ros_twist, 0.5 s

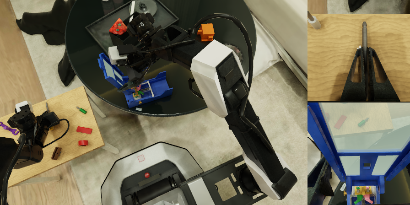R 464 -35 198, 6 82 -57, 100 -8 -1, 84. L 529 281 12, 78 -5 -63, -1 -100 6, 7. Camera 157 -33 742, 31 -13 -94, -39 -92 0

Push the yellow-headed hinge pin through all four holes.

right_twist: {linear: {x: -0.017, y: 0.025, z: -0.059}, angular: {x: -0.04, y: -0.29, z: 0.00}}
right_gripper: {position: 0.071}
left_twist: {linear: {x: -0.047, y: -0.033, z: 0.080}, angular: {x: -0.04, y: 0.04, z: -0.01}}
left_gripper: {position: 0.000}
